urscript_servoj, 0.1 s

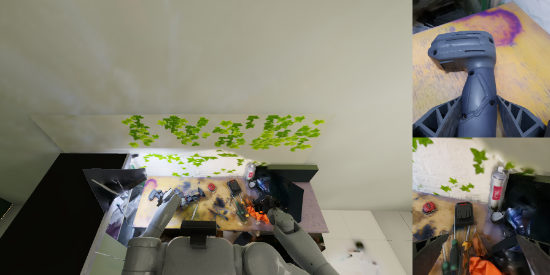R joints 12 28 -46 -132 66 14 -9, 349 -317 247, 79 17 -59, 22 -98 1, 78. L joints 80 -69 -65 -79 -73 2 72, 442 325 23, 36 52 -78, 85 -53 4, 39. Camera -103 -43 1277, 67 4 -74, 3 -100 -3
servoj([0.2172, 0.4828, -0.8062, -2.2957, 1.1526, 0.2504, -0.1491]) # right
rq_move(0) # right
servoj([1.4007, -1.2049, -1.1331, -1.3730, -1.2781, 0.0377, 1.2561]) # left
rq_move(129) # left

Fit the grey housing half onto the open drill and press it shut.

servoj([1.5171, -1.0971, -1.1997, -1.5951, -1.3647, 0.0943, 1.1863]) # left
rq_move(190) # left
